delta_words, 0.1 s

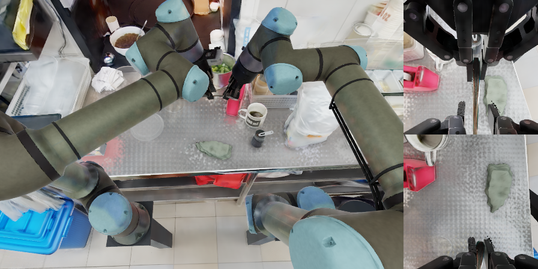R 73 628 511, -34 94 6, -18 0 -98, 12. L 17 628 520, 34 94 -7, -20 0 -98, 30. Camera 920, -2 87 49, 100 2 0

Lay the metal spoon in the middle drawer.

R right 0 close 12 L right 1 down 5 tipaway 0 close 1
